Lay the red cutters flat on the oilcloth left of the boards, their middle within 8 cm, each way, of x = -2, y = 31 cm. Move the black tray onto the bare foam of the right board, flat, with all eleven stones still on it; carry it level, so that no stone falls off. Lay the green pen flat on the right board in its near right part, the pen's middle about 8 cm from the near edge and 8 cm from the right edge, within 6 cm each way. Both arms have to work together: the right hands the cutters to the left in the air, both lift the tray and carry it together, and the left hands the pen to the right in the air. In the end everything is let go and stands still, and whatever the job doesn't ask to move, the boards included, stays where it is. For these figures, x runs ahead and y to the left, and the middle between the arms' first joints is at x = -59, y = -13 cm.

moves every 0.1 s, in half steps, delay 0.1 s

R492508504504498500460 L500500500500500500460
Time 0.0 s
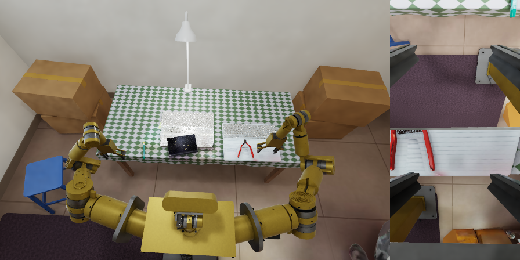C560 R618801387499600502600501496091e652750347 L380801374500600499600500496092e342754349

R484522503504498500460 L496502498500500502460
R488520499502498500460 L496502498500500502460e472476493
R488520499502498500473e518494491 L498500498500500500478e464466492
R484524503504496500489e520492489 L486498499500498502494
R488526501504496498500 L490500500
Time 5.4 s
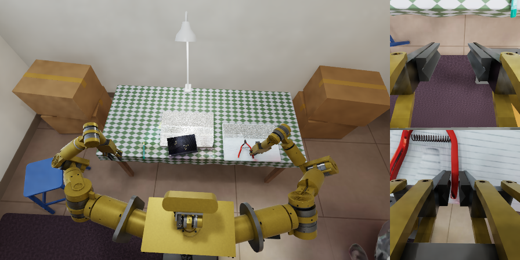C560 R604822394499598520600500509011e657754339 L380801374500600499600500496040e333743347

R528456503502488498490
R532462505502492496490
R524472505504492498490
R514486501e520478495
R508496500e510486500
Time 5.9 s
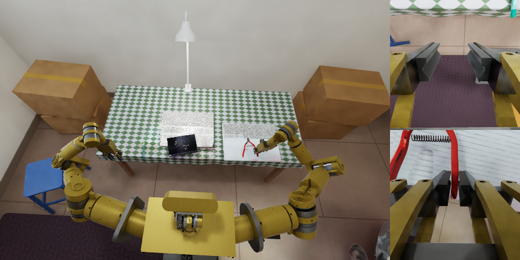C560 R609814394498598522598498517011e661748339 L380801374500600499600500496040e333743347

hold
hold
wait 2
R494500504500498500490e496502504
R479500513500492502490e486504511
R455500524500486504490e475506517
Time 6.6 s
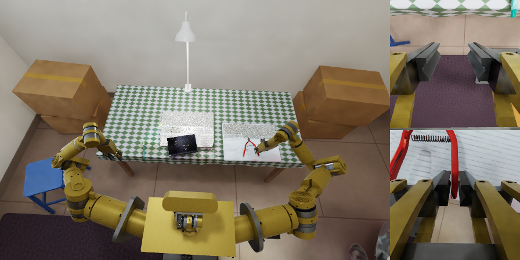C560 R610813395498597522598497519011e661747340 L380801374500600499600500496040e333743347

R433498533502480506490e461508526
R414494542502472508490e449508532
R398494547504466508490e438506539
R382490551506460506490e426502543
R372486550506456504490e414494548
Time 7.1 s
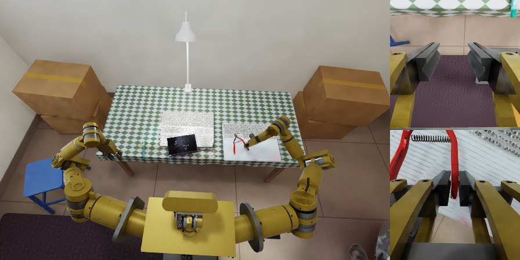C560 R590813405488597523590501543011e649748347 L380801374500600499600500496040e333743347

R362478548510452502490e408486548
R358474546512450499490e402478544
R358470542514448495490e398470543
R361466536516446491490e396462537
R369464532518446489490e397456529
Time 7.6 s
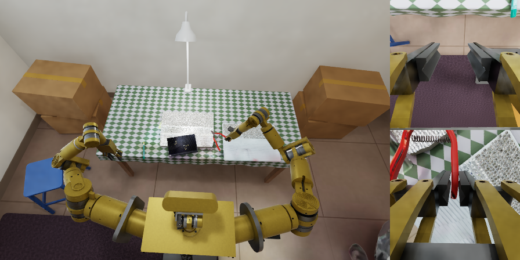C560 R556808418480595525560492580011e626743358 L380801374500600499600500496040e333743347

R377460527519448487490e401452522
R389460523519450483490e405450514
R401460518519454483490e410450508
R413462514519460483490e422454503
R429466513517466483490e434458499
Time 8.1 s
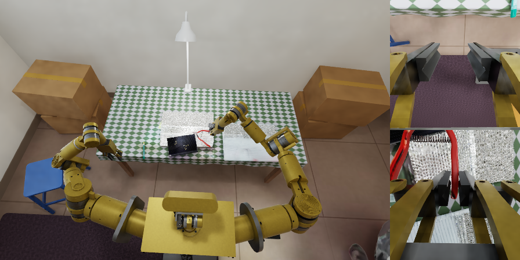C560 R528799426481593532515471594011e602732363 L380801374500600499600500496040e333743347

R444468510513472487490e446464496
R460476506510480492490e464474496
R476486503506490494490e478484497
R490494500e490492498
R496498498
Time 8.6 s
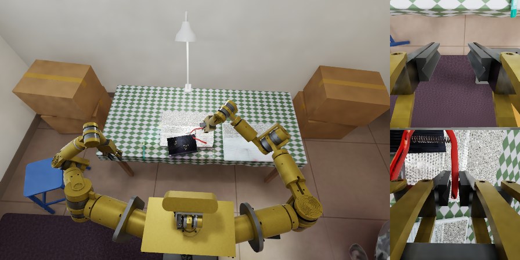C560 R517793428483591537494461592011e591725363 L380801374500600499600500496040e333743347

hold
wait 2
L508500504500502500500e504500506
L533504517502510496500e515498515
L566508535506522492500e525498525
L592510550510532492500e540494536
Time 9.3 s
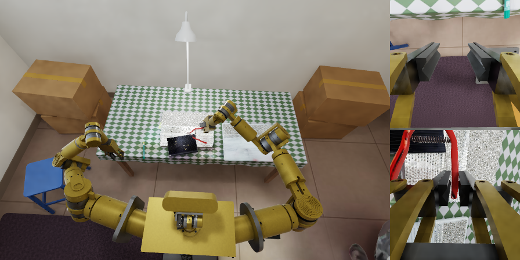C560 R517793428483591537494461592011e591724363 L385801376502600501599498490040e335743349

L619510563514542489500e552490546
L639506572518550489500e562486551
L653502575522554491500e570480555
L668496577528560493500e578472555
L673490574532564495500e584466552
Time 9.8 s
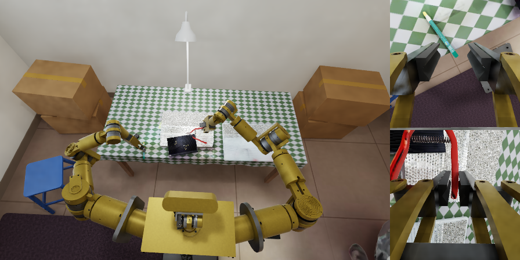C560 R517793428483591537494461592011e591724363 L420803395515598513584495446040e350739361

L673486568536566498500e588462548
L667480563538568502500e588456542
L660476553540566504500e588452534
L650474545540562506500e583452528
L634474534538558510500e579454521
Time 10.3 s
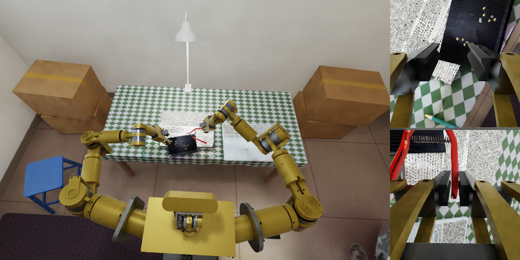C560 R517793428483591537494461592011e591724363 L465799412530590533535522409040e371729372

L615476525534552510500e569458515
L593478516528542509500e554466508
L565482511522530507500e540474504
L538490504512518503500e524484503
L514496501504506502500e510494502
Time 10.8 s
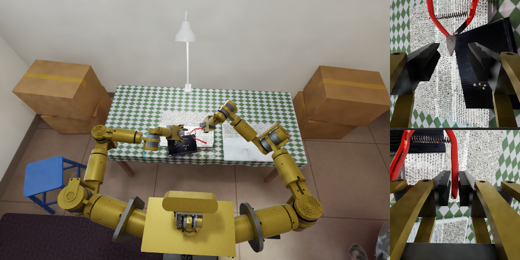C560 R517793428483591537494461592011e591724363 L490794417538582542496547412040e386720375

hold
hold
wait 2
R498494496502500500490
R494486490504500500490
R491480488506500498490
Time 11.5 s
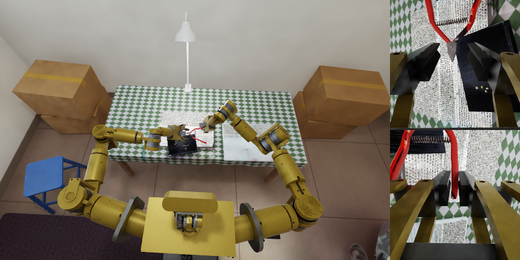C560 R517792428483591538494460592011e591724363 L491793417539582543495548412040e387719375

R491480486
R489480486504500500490
R489482488506500500490
R494490492
R498496498
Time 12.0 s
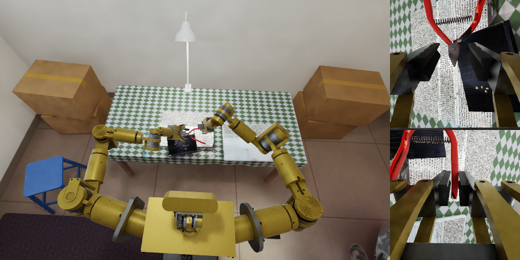C560 R515788425484589542494457590011e590723363 L491793417539582543495548412040e387719375

hold
hold
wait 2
L500500500500500500460
L500500500500500500460
L500500500500500500473
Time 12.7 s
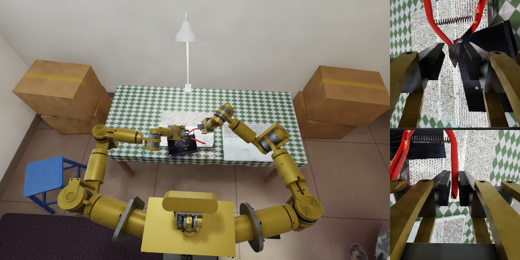C560 R515787424484589542494456590011e590723363 L491793417539582543495548412022e387719375

L500500500500500500483
L500500500500500500483
L500502500500500500483
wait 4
R502490494500500500522
R504480490500500500522
R503470488498500500518
R508466490498502502500
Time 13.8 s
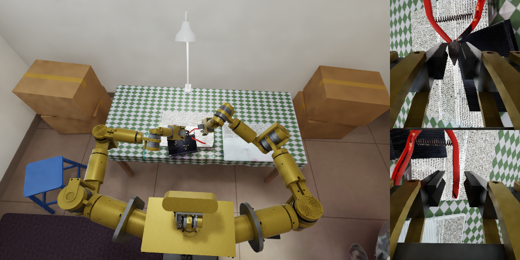C560 R515785423485589542493457590029e591722363 L491793417539582543494548413018e387719375

R518462495492510510500
R530462499485518517500
R538460502481522521500
R538458504481524521500
R540458506481524521500
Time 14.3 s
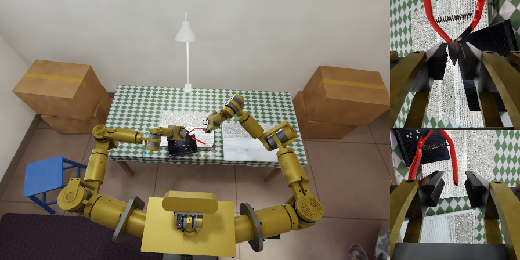C560 R520775420477591533510468594031e597718364 L491793417539582543494548413018e387719375

R538458504481522521500
R540458504481522521500
R540458502481522521500
R532468503485518517500
R524478505491514512500
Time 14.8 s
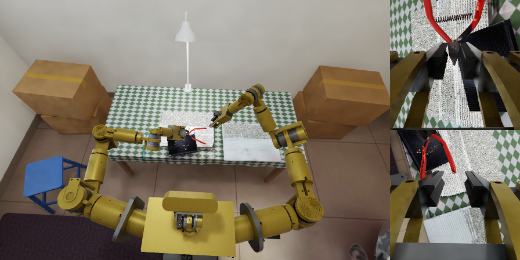C560 R530764420465591522533490594031e606715366 L491793417539582543494548413018e387719375

R512490503494508506500
R506498502
hold
hold
hold
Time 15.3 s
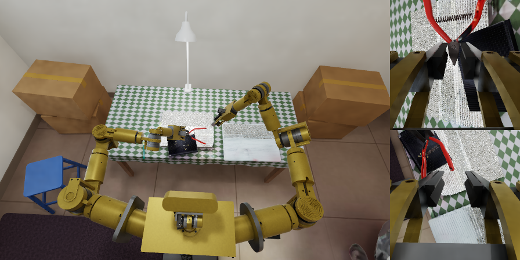C560 R533762421463590521538495592031e609715366 L491793417539582543494548413018e385720374

L482506505496492496490e486510499
L433526517481472489490e448536494
L365554530467446483490e403566480
L299580533457424480490e366584460
L247594521453410480490e339586433
L206592507457404484490e330572407
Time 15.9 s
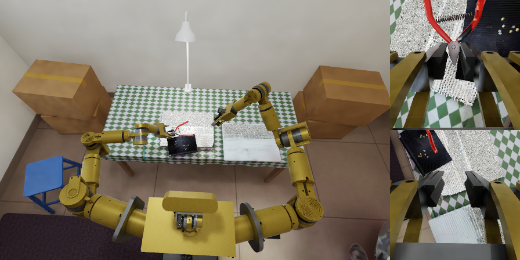C560 R533762421462590521538495592031e609715366 L459805424532587538542523412018e366732368

L195582485464406490490e339548391
L214562468472416497490e363522392
L268538462480434503490e400504410
L357516470490462504490e441496443
L443506486496486502490e475496475
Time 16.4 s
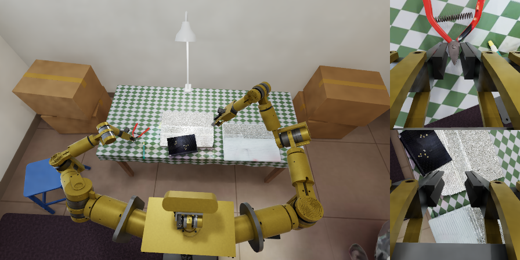C560 R533762421462590521538495592031e609715366 L392820419513595530592500461018e332742346

L488502497
hold
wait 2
L500506500
L500512500502502502490
L500512500
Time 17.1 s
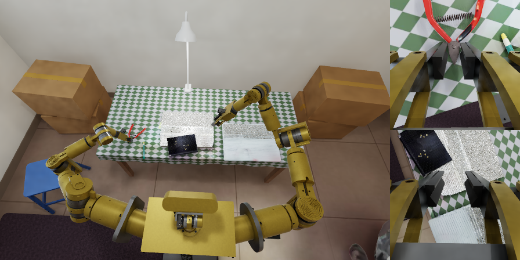C560 R533762421462590521538495592031e609715366 L388821418511595530593500464018e330742344

L500512498
L500510498
L498508498500502502490
L498506500
L502506500
